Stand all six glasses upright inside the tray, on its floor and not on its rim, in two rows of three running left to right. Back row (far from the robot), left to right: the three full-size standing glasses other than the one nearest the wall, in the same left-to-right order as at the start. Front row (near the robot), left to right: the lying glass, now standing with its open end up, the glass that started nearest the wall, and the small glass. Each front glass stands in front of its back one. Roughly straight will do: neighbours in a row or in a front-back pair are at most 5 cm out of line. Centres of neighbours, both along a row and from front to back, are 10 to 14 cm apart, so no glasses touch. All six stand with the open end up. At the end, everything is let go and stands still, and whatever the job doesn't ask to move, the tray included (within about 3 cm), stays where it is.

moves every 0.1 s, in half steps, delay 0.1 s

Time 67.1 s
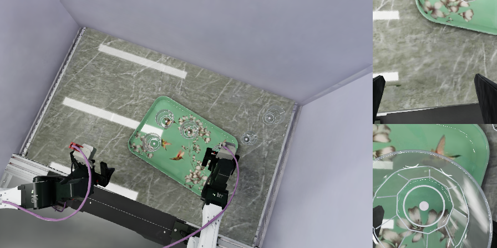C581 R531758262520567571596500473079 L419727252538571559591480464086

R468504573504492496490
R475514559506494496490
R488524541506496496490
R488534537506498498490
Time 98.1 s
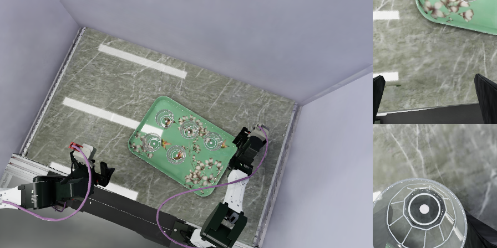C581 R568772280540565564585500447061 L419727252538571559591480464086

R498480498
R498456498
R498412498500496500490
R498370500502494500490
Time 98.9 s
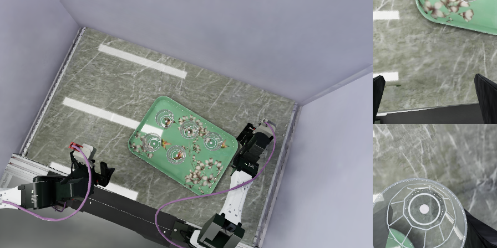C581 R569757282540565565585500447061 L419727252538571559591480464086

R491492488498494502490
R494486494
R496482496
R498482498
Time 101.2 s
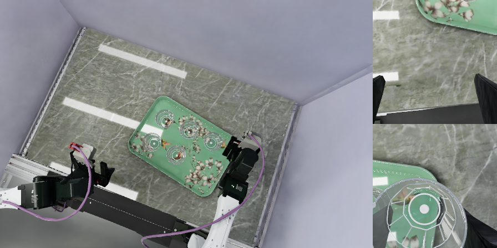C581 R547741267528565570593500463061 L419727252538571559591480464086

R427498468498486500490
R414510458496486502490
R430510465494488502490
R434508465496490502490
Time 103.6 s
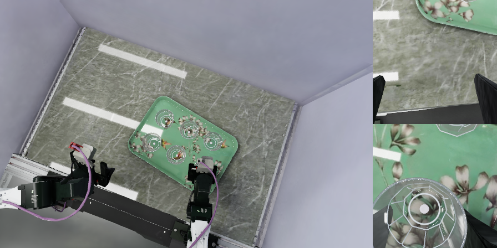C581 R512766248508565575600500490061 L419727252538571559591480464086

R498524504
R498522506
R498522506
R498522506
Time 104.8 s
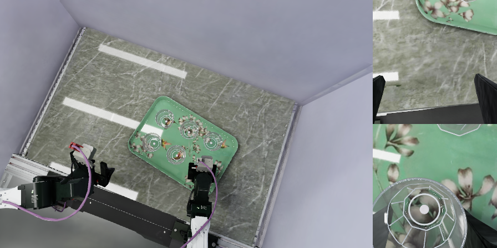C581 R513771250508565576600500490061 L419727252538571559591480464086

R500508494
R498508494
R498508494
R498508494
R498506494
R498500494
R498496494
R498496494
R498496494
R498496494496500502526
R498496494498500502526
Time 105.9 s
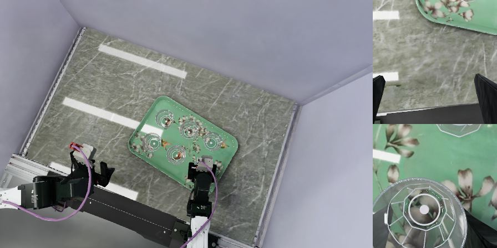C581 R513771250508565576600500490061 L419727252538571559591480464086

R498496496498500500525
R500486506
R501480514508500500500
R503480516510500500500
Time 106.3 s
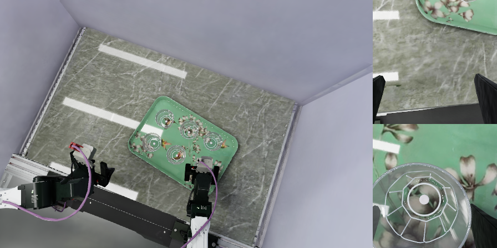C581 R512772247507568573600500490086 L419727252538571559591480464086

R503484514508500500500
R502476498508500498500
R499464484506500498500
R496438456
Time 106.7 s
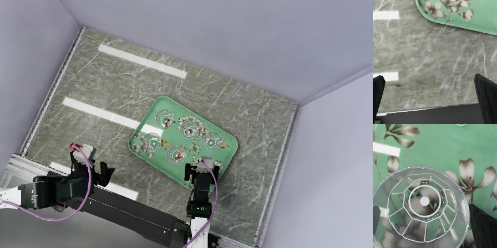C581 R512770248507566575600500491086 L419727252538571559591480464086

R496428428
R494412414492500502500
R495406408486500501500
R492406414480498503500
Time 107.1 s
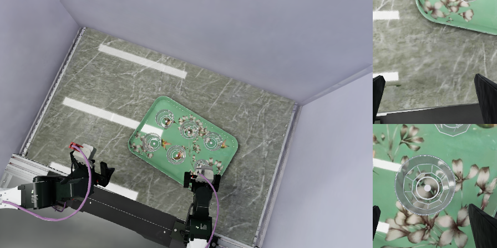C581 R512752242508558581600499491086 L419727252538571559591480464086

R494410418476498503500
R495416448474498505500
R497414478474498505500
R496458492476498505500
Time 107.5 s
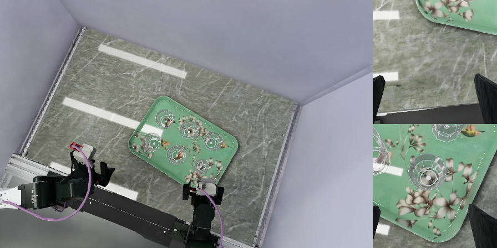C581 R511729234508556583600499491086 L419727252538571559591480464086

R498502494476498505500
R497536484480498503500
R497534482484500503500
R498524490490500504500
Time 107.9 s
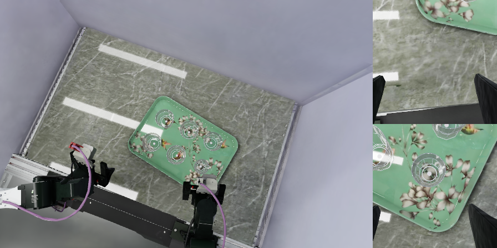C581 R511724235507562578600499492086 L419727252538571559591480464086

R498522492492500504500
R498520496492500502500
R500518498494500502500
R500514498
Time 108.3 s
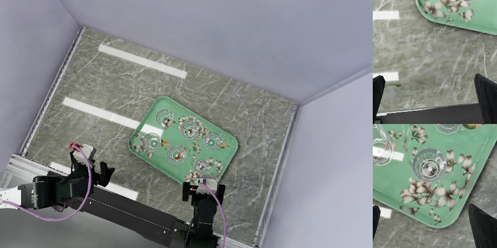C581 R511726234506564576600499492086 L419727252538571559591480464086

R500508500
hold
hold
hold
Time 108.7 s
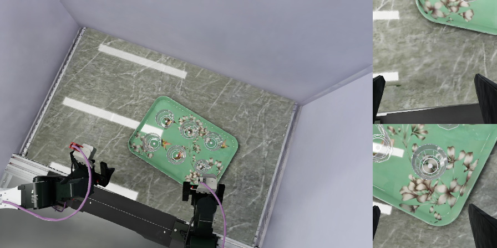C581 R511727234506566575600500492086 L419727252538571559591480464086

hold
hold
hold
hold
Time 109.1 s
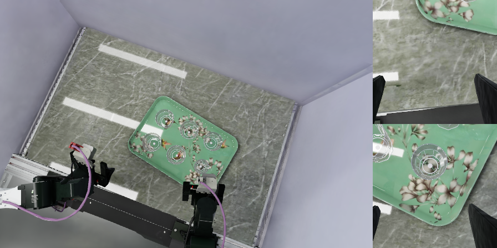C581 R511727234506566575600500492086 L419727252538571559591480464086

hold
hold
hold
hold
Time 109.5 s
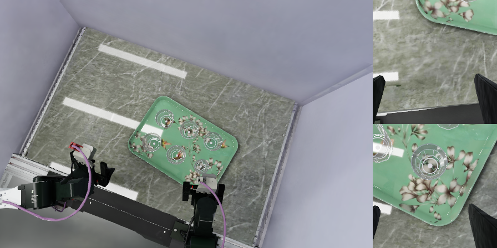C581 R511727234506566575600500492086 L419727252538571559591480464086

hold
hold
hold
hold
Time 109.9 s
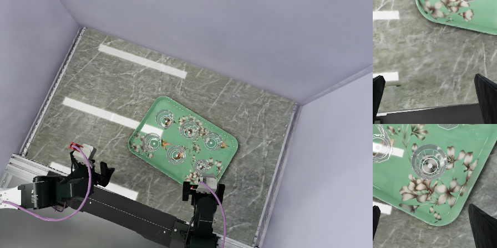C581 R511727234506566575600500492086 L419727252538571559591480464086

done
